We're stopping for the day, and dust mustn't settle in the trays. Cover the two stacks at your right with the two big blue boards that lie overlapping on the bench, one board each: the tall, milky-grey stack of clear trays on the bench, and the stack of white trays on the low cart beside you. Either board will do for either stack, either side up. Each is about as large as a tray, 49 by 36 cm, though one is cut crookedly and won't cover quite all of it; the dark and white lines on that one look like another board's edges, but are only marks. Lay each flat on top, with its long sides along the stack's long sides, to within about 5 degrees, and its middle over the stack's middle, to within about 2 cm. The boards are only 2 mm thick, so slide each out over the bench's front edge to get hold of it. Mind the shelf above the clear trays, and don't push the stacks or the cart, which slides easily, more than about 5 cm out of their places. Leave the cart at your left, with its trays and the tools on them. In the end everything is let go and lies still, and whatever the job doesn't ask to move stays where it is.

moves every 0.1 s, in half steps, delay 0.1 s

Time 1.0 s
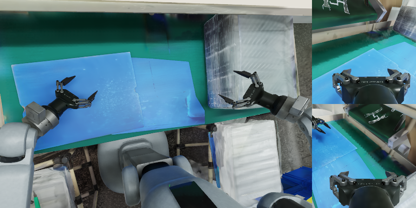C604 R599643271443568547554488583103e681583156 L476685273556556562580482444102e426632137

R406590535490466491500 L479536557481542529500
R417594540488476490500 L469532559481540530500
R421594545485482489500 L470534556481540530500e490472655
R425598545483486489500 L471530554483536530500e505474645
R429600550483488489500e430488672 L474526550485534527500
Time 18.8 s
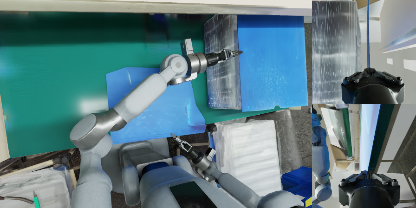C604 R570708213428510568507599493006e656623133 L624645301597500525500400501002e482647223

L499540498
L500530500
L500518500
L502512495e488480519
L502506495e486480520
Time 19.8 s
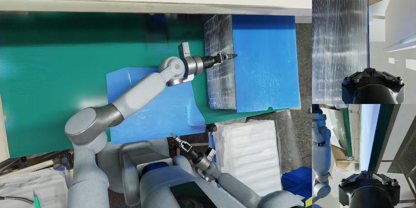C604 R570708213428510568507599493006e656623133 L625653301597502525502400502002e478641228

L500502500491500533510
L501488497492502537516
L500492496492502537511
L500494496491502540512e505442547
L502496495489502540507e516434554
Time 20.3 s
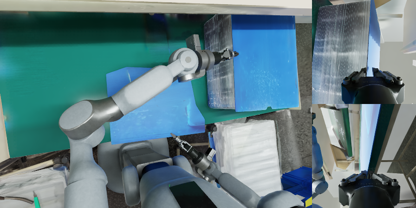C604 R570708213428510568507599493006e656623133 L624653301592532523531405511019e477635234

L495492491496502523500
L483494489502502506500
L456508485
L442506481
L423500477500498500500
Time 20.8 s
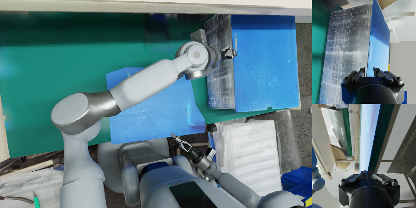C604 R570708213428510568507599493006e656623133 L618652300587545522543411513024e472628238

L408498477
L385496477501496497500
L368494477500494496500
L361494475502492495500e394524410
L364492474502492495500e403522402
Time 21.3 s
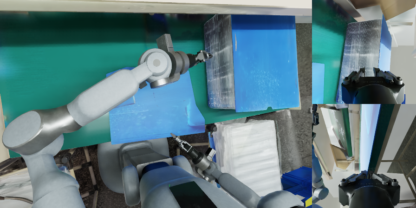C604 R570708213428510568507599493006e656623133 L588652296586543527541410515024e447629226

L363496476500492496500
L360494484503490497500
L360500486501488497500
L360504486499486498500e425476398
L360506490500484500507e435472396
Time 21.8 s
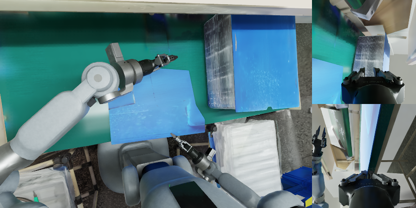C604 R570708213428510568507599493006e656622133 L551652293584540536536408518024e423625202

L360508490500482500507
R498492501 L357510496501480502510
R497484503501500504496 L358514498499480503506
R492462507505500507496 L359514499497480503508
R486444514508500510496 L357516500497480503506e468428431
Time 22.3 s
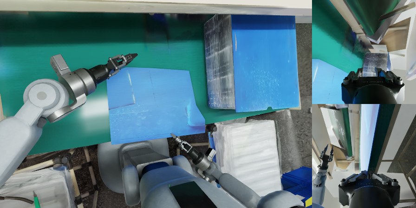C604 R570707213427510568506600493005e657622133 L514653293577540551532408524035e408611179

R476430522510500509497 L353518501499478503508e474428437
R471424530510502509500 L351518502499476503506
R468424533507502508500 L360518503498478505507
R466424536507502508500 L369518504498480505505
R476438528507500506499e496494491 L408514500497486503505
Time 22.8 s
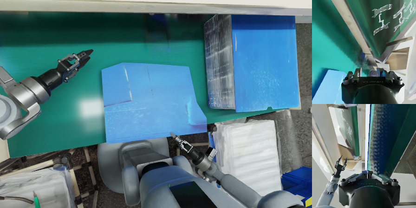C604 R564694217427504568502600496002e659619132 L479655294565541564528409530045e401591166

R484452521507500506499e494496489 L440516499497492503500
R492470514506502504499 L473510497
R493480511 L488508496
R496484508 L499506496
R496484508 L500506496
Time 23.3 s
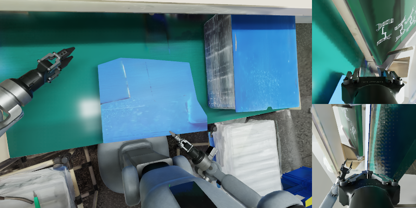C604 R562689219427502568501600498002e658618131 L468656294561542567527409532049e401584164

R497484510 L500506496
R497484510 L500506496
R498486507 L499504498
R500490504
R499494503
hold
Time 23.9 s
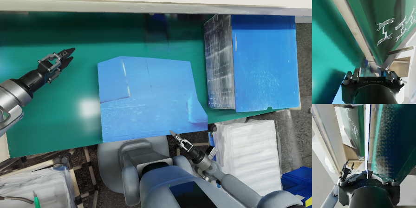C604 R561687220427500568500600499002e658618131 L468657294561542567527409532049e401584164

hold
hold
R501486502
R501472504
R500438506500502500499
R499408509
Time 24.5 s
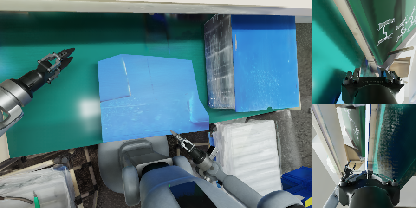C604 R561684221427500569499600500002e659616130 L468657294561543567528409532049e401584164

R497384510501502504499
R498374511503502503499e524420491
R504378509503504503499e519414489
R511384507503506503499
R537412497501510502499
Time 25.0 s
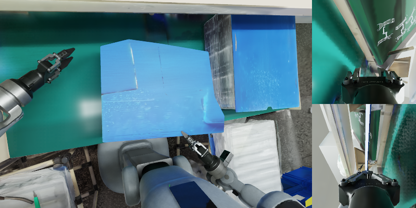C604 R563655224431497572498600502002e666595129 L468657294561543567528410532049e401584164

R557432487500514500499
R588466473497520499499
R610484468497524499499e464406456
R626506461497528497499e444420442
R637512460497532497499
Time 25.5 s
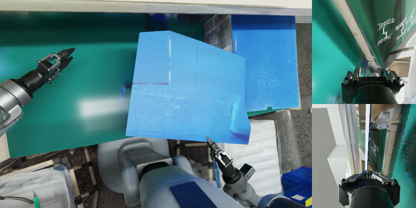C604 R580641221442495581496600504002e665573125 L468657294561543567528410532049e401584164

R632514453497532497499
R627514450497530497499e424464439
R620516444497532499499e404478427
R621514440499538496499
R609516432499538496499
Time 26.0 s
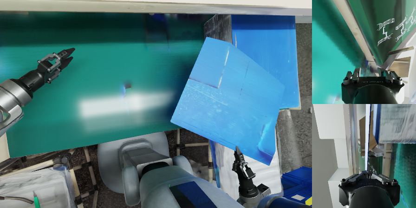C604 R616642208471495596498600504002e645562109 L468657294561543567528410532049e401584164

R599516427497538499499e397504442
R589520418498540501499e380512440
R589516413501544497499
R580520406499544498499
R569522399498544501499
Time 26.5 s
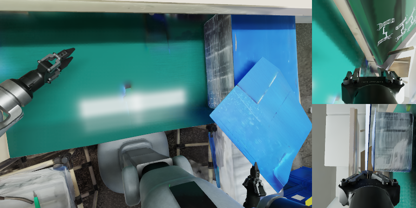C604 R641645189507495600501600505002e623563098 L468657294561543567528410532049e401584164

R563524395500546500499e419520477
R559524395500546500499e423524482
R560524392500548500499
R559522395501546502499
R548540412499540503499
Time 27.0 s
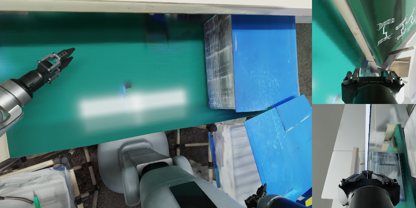C604 R657649166544494590503600506002e607567094 L468657294561543567528410532049e401584164

R538554426499534503499
R520586456495522504499
R507610478491512505499
R502612493492508507499e520578503
R500600496494506507499e526570505
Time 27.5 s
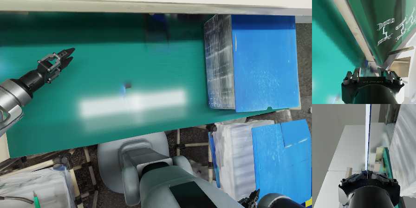C604 R666667150566498575502600502002e602581093 L468657294561543567528410532049e401584164

R498572501496502506499
R497548499
R499524496
R499510498e513502501
Re513496501
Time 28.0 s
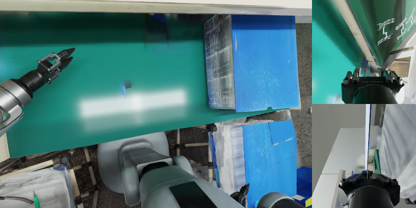C604 R666680150568501573499600500002e604592094 L468657294561543567528410532049e401584164

hold
hold
hold
hold
hold
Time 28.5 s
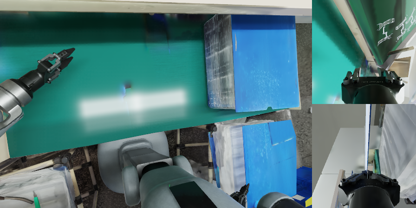C604 R666681150568501573499600500002e606592094 L468657294561543567528410532049e401584164

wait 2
R500514500498500501499
R501526497
R501550497497500503499
R501566497
R501568497497500503499
R501562497
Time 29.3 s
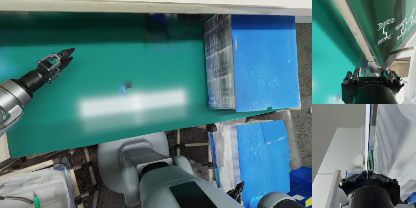C604 R666691149568504573497600497002e607599095 L468657294561543567528410532049e401584164

R501550497497500503499
R500542500497500503499e514526510
R501528502e515514507
R500518504499500503499
R499508503
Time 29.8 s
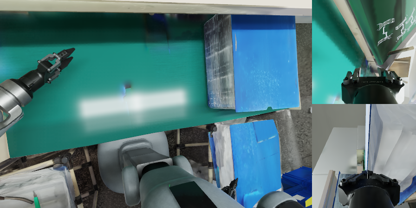C604 R666701148568507573495600495002e609607098 L468657294561543567528410532049e401584164

R498504501
hold
hold
R500502500490500508514
R500502500481500518511
R500494500477500524517
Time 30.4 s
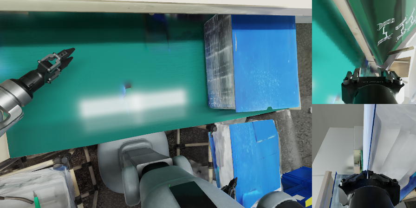C604 R666703148568514572490599490008e610603097 L468657294561543567528410532049e401584164

R497490503475500524511
R496490506474498527511e566394501
R496490506473498529506e579392511
R489494504483496517500
R482494496496500506500
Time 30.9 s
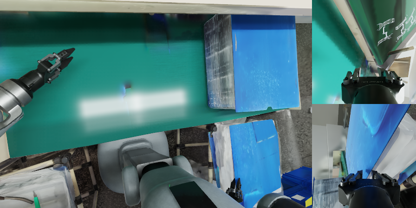C604 R667703147562544565470590468025e621581096 L468657294561543567528410532049e401584164

R470500477
R463500463
R459498453e496500500
R460494455e500498500
R464476462498498501508
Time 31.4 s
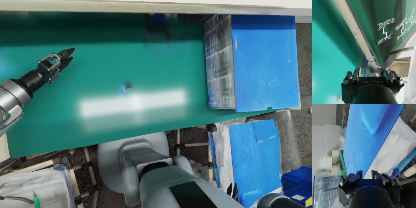C604 R659701141561546565468589467025e620577096 L468657294561543567528410532049e401584164

R470458466500498500508
R476454470500500500511
R477456479499502503507
R482468487501502502506
R488480492
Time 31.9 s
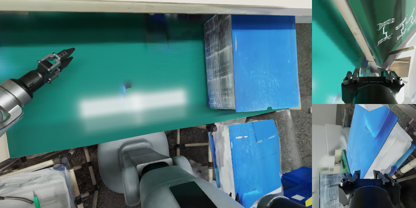C604 R653691134560546565469589466038e619569096 L468657294561543567528410532049e401584164

R495492498e512496504
Re514498503
R497502503
hold
hold
